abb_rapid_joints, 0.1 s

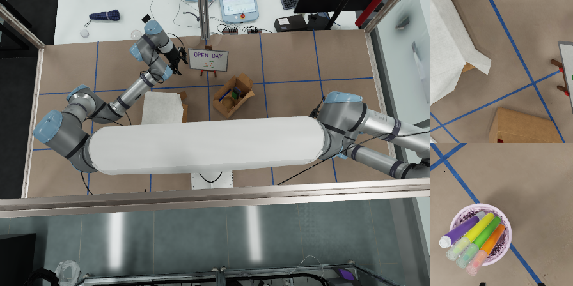R joints 35 -139 123 -35 113 12, 187 -644 164, -1 0 -100, 78 -62 0, 57. L joints -58 -138 -93 -79 -150 -110, 555 127 336, -20 -35 -92, 86 -50 0, 76. Camera -189 -24 1645, 22 0 -98, -6 -100 -1
T_ROB_R: MoveAbsJ [34.7,-139.0,123.1,-35.1,113.3,11.9], vmax, fine, tool0;
T_ROB_R: g_MoveTo 56.8;
T_ROB_L: MoveAbsJ [-57.8,-138.1,-92.9,-78.6,-149.6,-110.2], vmax, fine, tool0;
T_ROB_L: g_MoveTo 76.4;

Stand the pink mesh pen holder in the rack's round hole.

T_ROB_R: MoveAbsJ [34.7,-138.3,123.2,-35.8,113.4,12.1], vmax, fine, tool0;
T_ROB_R: g_MoveTo 53.9;
